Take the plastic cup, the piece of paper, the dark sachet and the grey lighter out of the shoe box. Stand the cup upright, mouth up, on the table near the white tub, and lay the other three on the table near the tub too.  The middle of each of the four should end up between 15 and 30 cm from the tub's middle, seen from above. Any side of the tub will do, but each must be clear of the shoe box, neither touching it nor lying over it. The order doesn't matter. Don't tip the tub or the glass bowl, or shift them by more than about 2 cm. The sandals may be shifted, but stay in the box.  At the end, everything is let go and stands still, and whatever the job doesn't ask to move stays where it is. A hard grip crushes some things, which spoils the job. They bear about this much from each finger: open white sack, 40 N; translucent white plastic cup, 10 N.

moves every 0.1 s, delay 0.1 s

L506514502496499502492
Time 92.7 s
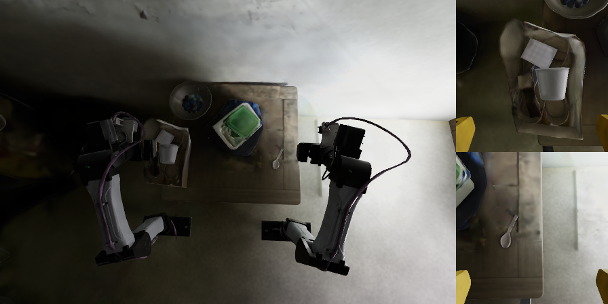C575 R569688306502589546600500494095 L416687312500588548600501497094

L512527504492498504492
L511526503493498504495
L510530504492495505500
L508532505492493506500
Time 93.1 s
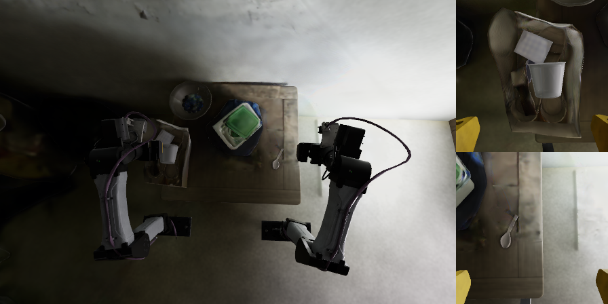C575 R569688306502589546600500494095 L420693312499591542600503495086

L510537506490493507500
L511541507489493507500
L510540507489492508500
L509536505490492508500
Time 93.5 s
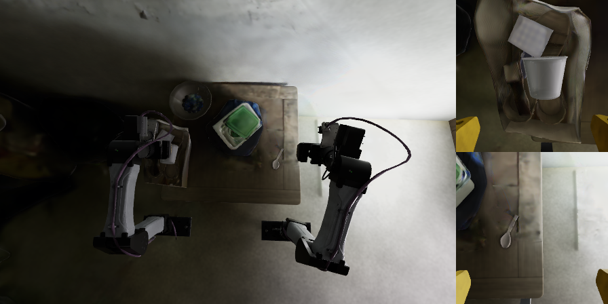C575 R569688306502589546600500494095 L425705314493595531600508497086

L505525503493493506500
L502521502495493506500
L502518500495494505500
L503519500494495505500
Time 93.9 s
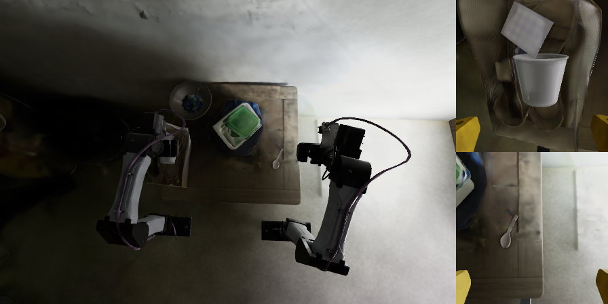C575 R569688306502589546600500494095 L428714316487596524599513501086

L503519499494496505500
L501517498495496505500
L501514497495497504500
L500512497495497504500
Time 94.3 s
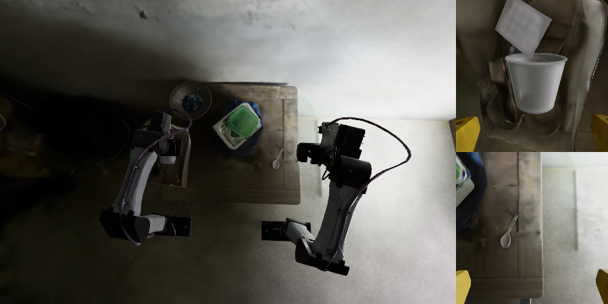C575 R569688306502589546600500494095 L430719317484597519599516503086

L500512497495497504500
L500512496495497504500
L500510495496498504500
L499508495496498503500
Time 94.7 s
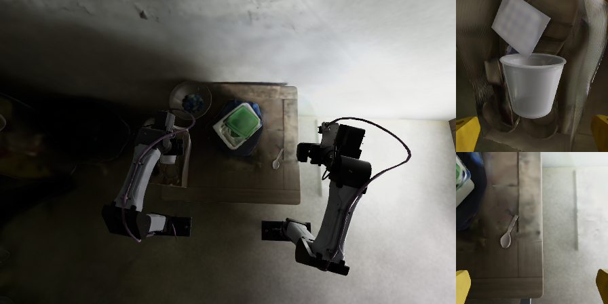C575 R569688306502589546600500494095 L431721318483597517598517504086

L498506494496499503500
L497505495497499503500
L497504495497499503500
L497504494497499503500
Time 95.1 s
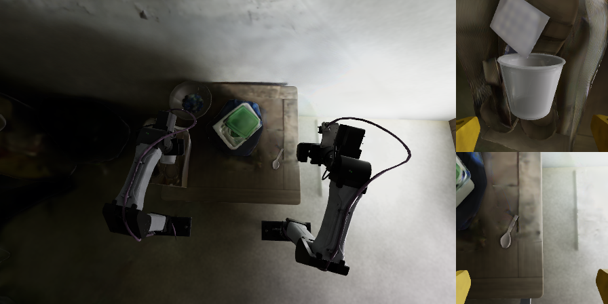C575 R569688306502589546600500494095 L431722318482597516598517505086

L497504494497499503500
L497504494497499503500
L498503496497500502500
L499501497
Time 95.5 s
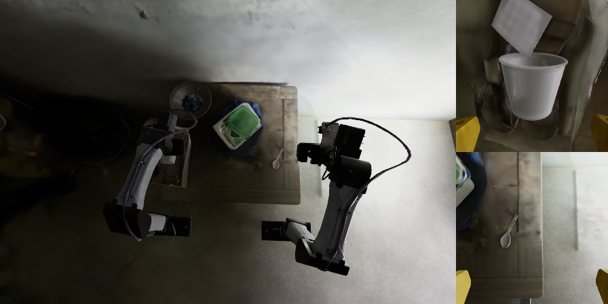C575 R569688306502589546600500494095 L431723317480597516598519505086

L499500497
L500499497
hold
hold
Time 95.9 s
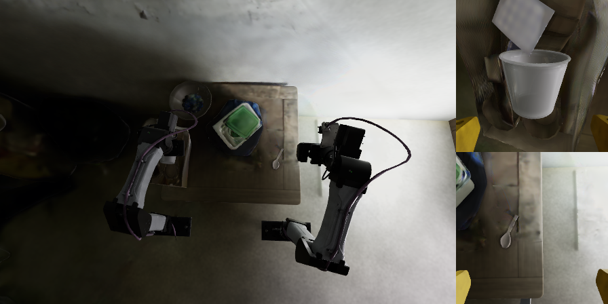C575 R569688306502589546600500494095 L430723317479597514598520505086

hold
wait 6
L496513501495499500500
L491527501490499500500
L491528501489499500500
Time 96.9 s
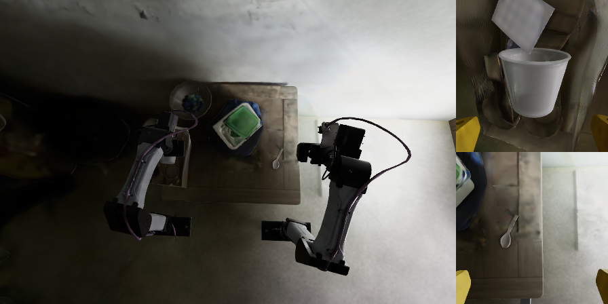C575 R569688306502589546600500494095 L430724316479597512598521504086

L491533500487499499500
L493530498488499498500
L494530498488500498500
L495525497491500498500
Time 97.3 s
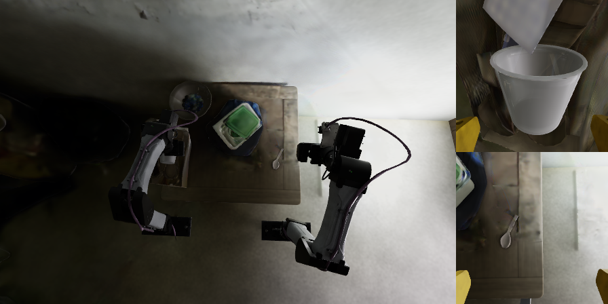C575 R569688306502589546600500494095 L428732317478597500597522503086

L496522497492500498500
L497519497493500498500
L496519497493500498500
L496518497493500498500
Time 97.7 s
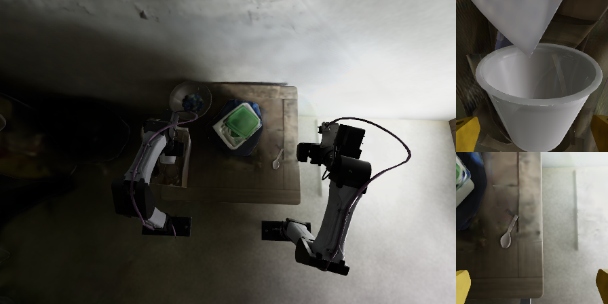C575 R569688306502589546600500494095 L427737316478597493597523501086

L496517497493499498500
L497517496493499498500
L497517496493499498500
L497514497494500498500
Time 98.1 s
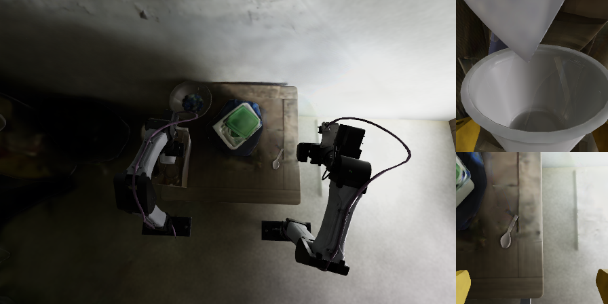C575 R569688306502589546600500494095 L426741316477597488597523500086

L497510497496500498500
L498508498497499498500
L499506498498499498500
L499506498498499498500
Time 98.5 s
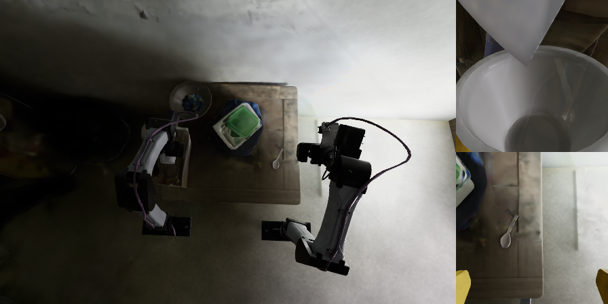C575 R569688306502589546600500494095 L426742316477596486597523499086

L499506498498499498500
L498506497498499498500
L499505497
L500504498
L501502499
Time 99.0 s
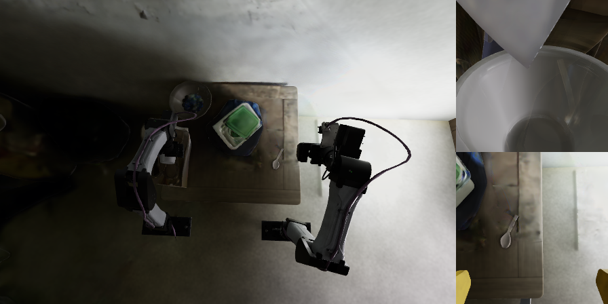C575 R569688306502589546600500494095 L425744315479597485598521500086

hold
hold
hold
hold
L500499500500500500486
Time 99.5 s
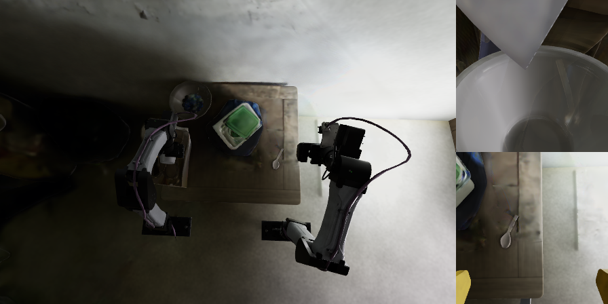C575 R569688306502589546600500494095 L426744315480597485598521500086

L500499500500500500486
L500499500500500500492
hold
hold
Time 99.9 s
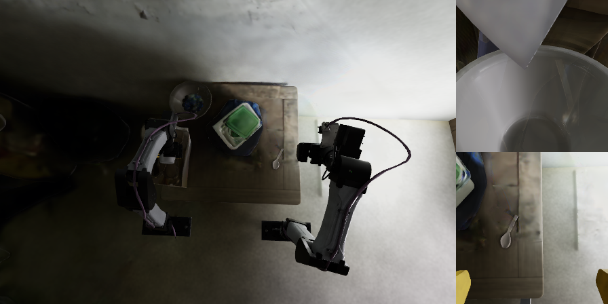C575 R569688306502589546600500494095 L426744315480597485598521500073

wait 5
L500499500500500501505
L500500500500500500505
L500499500500500500496
L500499500500500500494
hold
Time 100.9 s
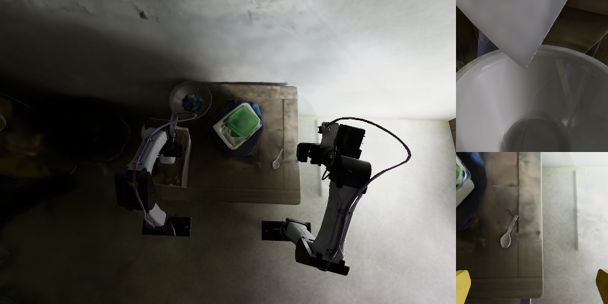C575 R569688306502589546600500494095 L426744315480597485598520500074

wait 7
L501489497506502500500
L502478493512504500500
L502464492520505500500
L501453494526506501500
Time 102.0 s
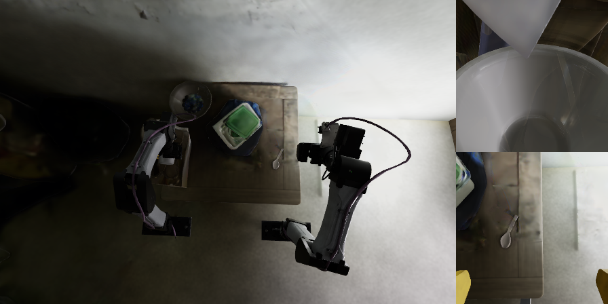C575 R569688306502589546600500494095 L426741313480597488598520500073

L501455500526506501500
L500463503523506501500
L499480505515504502500
L500493505509503502500
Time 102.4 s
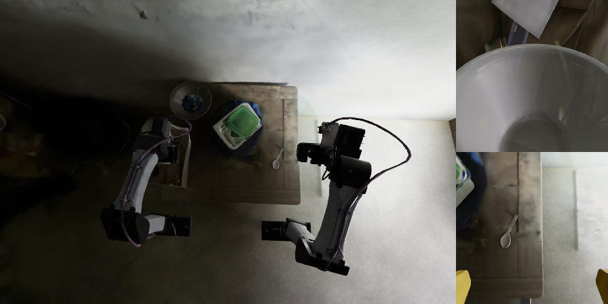C575 R569688306502589546600500494095 L426727311481597513598519501073

L500499505505502502500
L500501505504502501500
L500500505504502501500
L500500505504501501500
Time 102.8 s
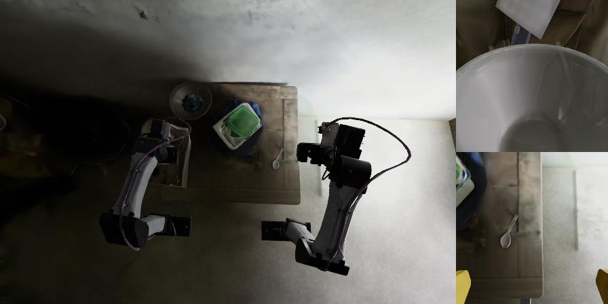C575 R569688306502589546600500494095 L426726311480597515598520500073

L500499504504501501500
L501497503503501501500
L501497502
L500498501
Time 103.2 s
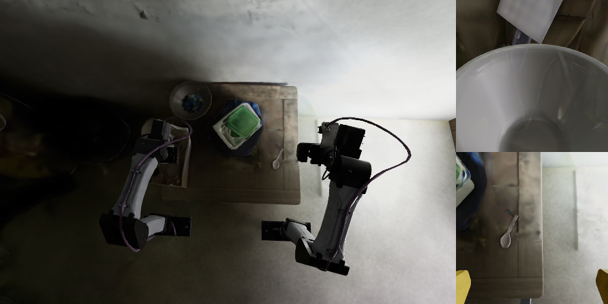C575 R569688306502589546600500494095 L426726312479596518598521499073

hold
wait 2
L513500499505502497500
L526500498509504495500
L539500496514507493500
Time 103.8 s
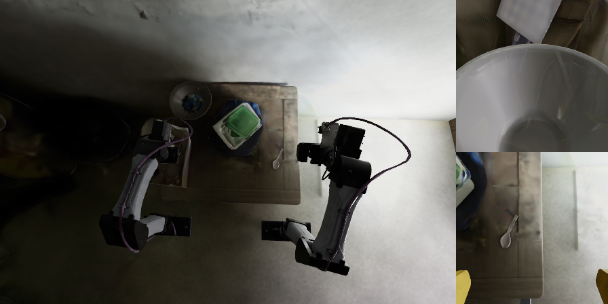C575 R569688306502589546600500494095 L427726312480596520598521497073

L545499498516506490500
L537499501514504491500
L538500504515503490500
L541501504516503489500
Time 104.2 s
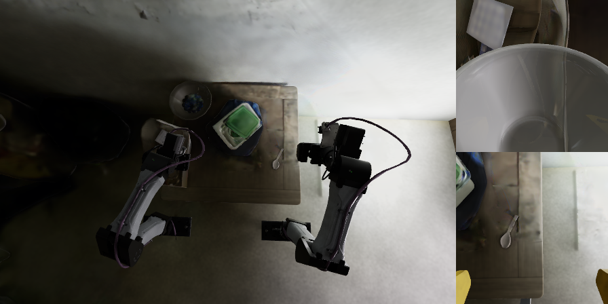C575 R569688306502589546600500494095 L440725309488593536598516489073

L536502503514503490500
L537501504515503490500
L539501506517503489500
L535501506515502491500
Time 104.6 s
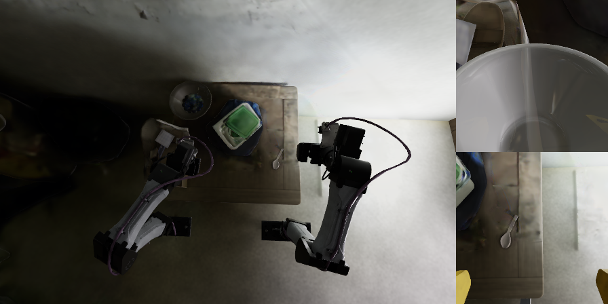C575 R569688306502589546600500494095 L451727308499588548598510483073

L537501506517503490500
L540501508519502489500
L535501507516502489500
L538501508517503488500
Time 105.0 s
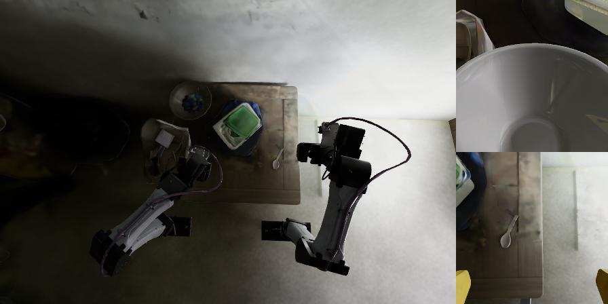C575 R569688306502589546600500494095 L463730306509581559597507476073

L540500510519503487500
L536501508517502489500
L540501507518503488500
L543501509519503487500
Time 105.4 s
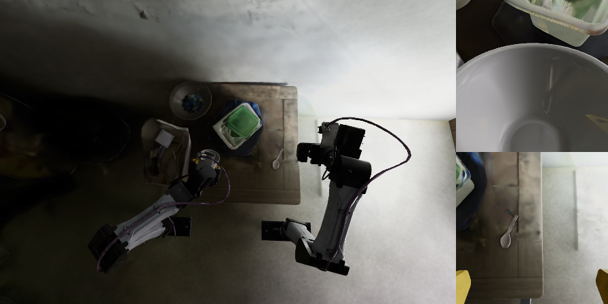C575 R569688306502589546600500494095 L473733305519571568595503469073

L538502507517503488500
L540502506517504487500
L543498507519504486500
L540497506517504487500
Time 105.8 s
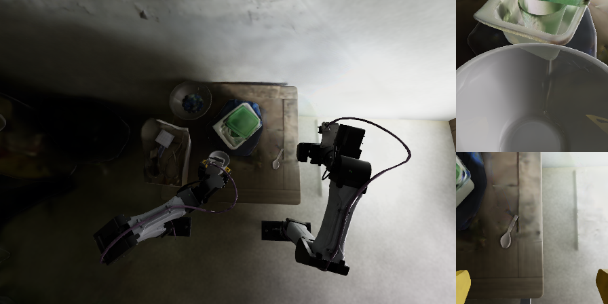C575 R569688306502589546600500494095 L484738304529559576593501464073

L541498505518505487500
L543495506520505485500
L539495504518505486500
L541495502519506486500
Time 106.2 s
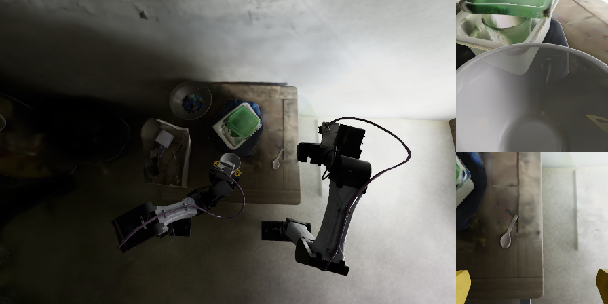C575 R569688306502589546600500494095 L496743304538546580590501457073

L542490503520506484500
L538490502518506485500
L533493502515505487500
L529488503514504486500
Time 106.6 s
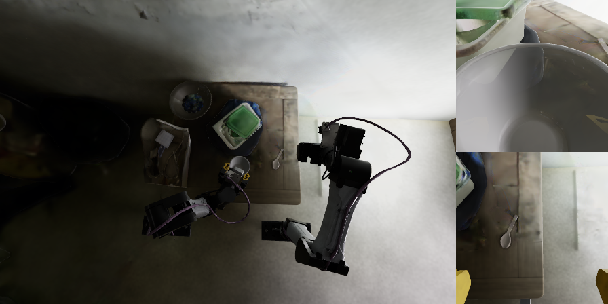C575 R569688306502589546600500494095 L506748303546533582587502451073

L527491503512504488500
L518493501509503491500
L512496501505502494500
L508498501503501495500
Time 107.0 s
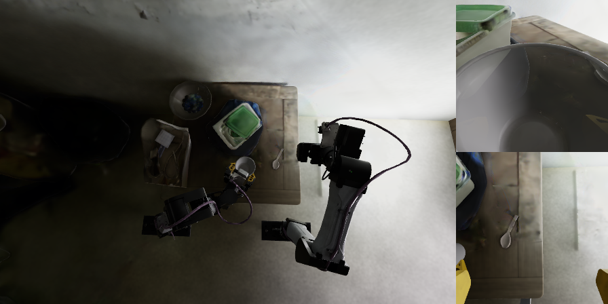C575 R569688306502589546600500494095 L512748303550522583585501448073

L507504501501501498500
L506509500
L505511499499501500500
L505512499499501500500
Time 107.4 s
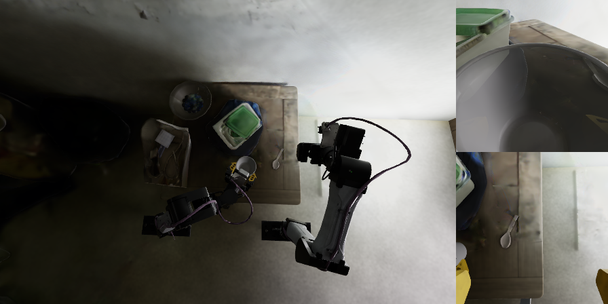C575 R569688306502589546600500494095 L513749304551521584585501448073

L505510499
L505508500
L504506500
L504504500
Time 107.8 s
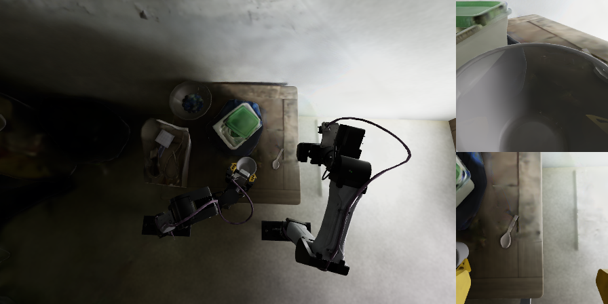C575 R569688306502589546600500494095 L513751304551523583585502448073

L504504500
L504504500500501498521
L504503500500501498521
L503503499500501499512
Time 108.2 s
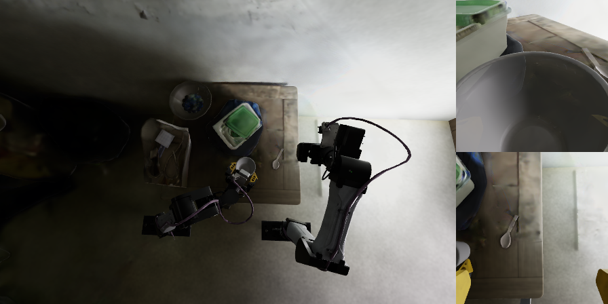C575 R569688306502589546600500494095 L513752304551522583585502448087

L502501499
L502500499
L502500499
L502501499
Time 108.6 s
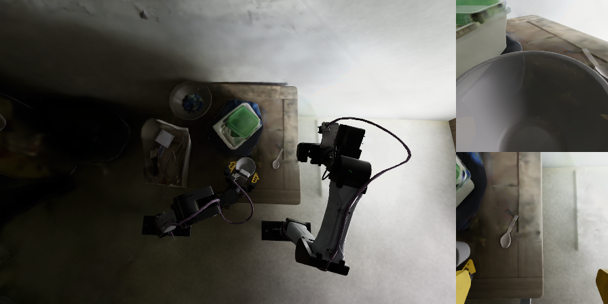C575 R569688306502589546600500494095 L514752304551521583585501448093

L501501499
L500502499
hold
hold
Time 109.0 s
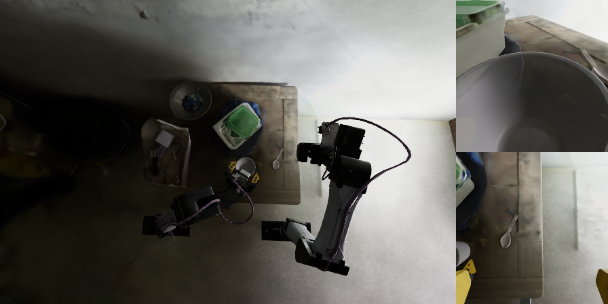C575 R569688306502589546600500494095 L514752304551521583585501447093

hold
L491495490
L482490480
L471483474500499499500
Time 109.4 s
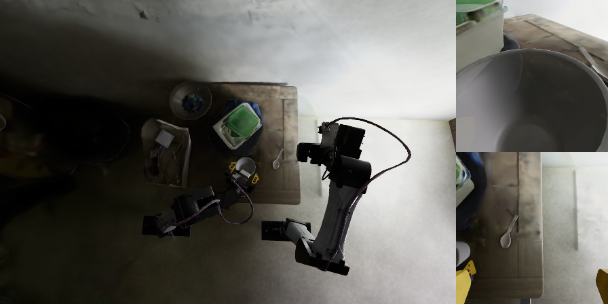C575 R569688306502589546600500494095 L513753302552523582584502446093

L466472478500497496500
L473473489500495495500
L469478500495491497500
L462486506490488500500
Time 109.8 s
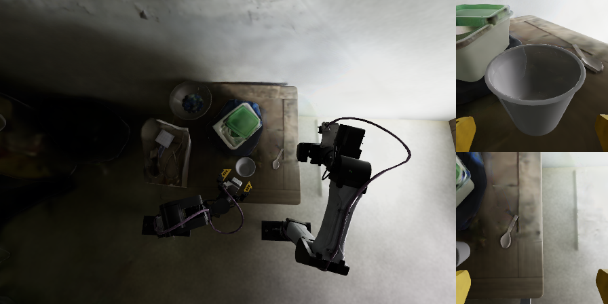C575 R569688306502589546600500494095 L505747294554523581583500445093

L459492507488488502500
L453496509485487504461
L448505510482486508461
L450510508482488509479
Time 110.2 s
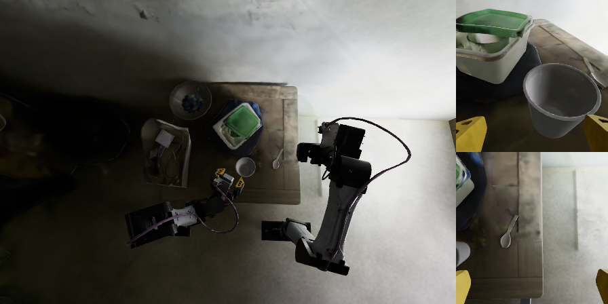C575 R569688306502589546600500494095 L497738296548527583588490453065

L450512506481489510500
L449515504479490511500
L454511503481491510500
L456503503481491507500
